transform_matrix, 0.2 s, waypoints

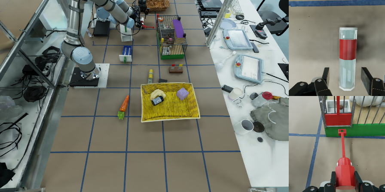R 406 159 86, 64 5 -77, 7 -100 -1, 31. L 405 357 53, 0 -2 -100, -100 1 0, 54. Camera 428 -1120 979, 0 50 -87, 100 0 0
right matrix: 0.767 0.073 0.638 0.406 0.052 -0.997 0.051 0.159 0.640 -0.005 -0.768 0.086; gripper: 0.031
left matrix: -0.011 -1.000 0.002 0.405 -1.000 0.011 -0.019 0.357 0.019 -0.002 -1.000 0.053; gripper: 0.054

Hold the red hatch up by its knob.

right matrix: 0.766 0.073 0.638 0.406 0.052 -0.997 0.051 0.159 0.640 -0.006 -0.768 0.086; gripper: 0.000
left matrix: 0.013 -1.000 0.002 0.447 -0.997 -0.013 -0.079 0.306 0.079 -0.001 -0.997 0.121; gripper: 0.040
